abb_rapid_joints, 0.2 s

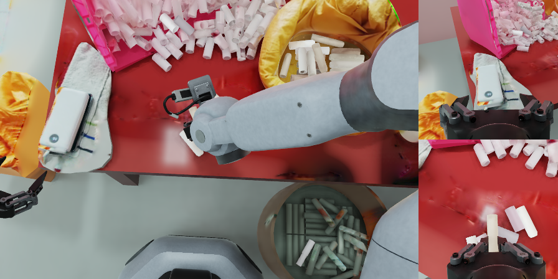R joints 49 80 -115 107 150 -3 26, 446 -15 38, 31 15 -94, 44 -90 0, 16. L joints 120 -70 -70 -137 -26 29 27, 306 329 146, 79 -21 -57, -27 -96 -3, 90. Camera 176 -51 907, 26 1 -97, 5 -100 0
T_ROB_R: MoveAbsJ [48.9,79.6,-114.9,106.5,150.5,-3.3,25.8], vmax, fine, tool0;
T_ROB_R: g_MoveTo 15.9;
T_ROB_L: MoveAbsJ [120.3,-70.1,-70.3,-136.9,-25.6,29.2,27.3], vmax, fine, tool0;
T_ROB_L: g_MoveTo 89.8;

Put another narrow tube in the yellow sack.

T_ROB_R: MoveAbsJ [48.8,79.3,-114.2,106.6,150.3,-3.5,26.3], vmax, fine, tool0;
T_ROB_R: g_MoveTo 0.0;
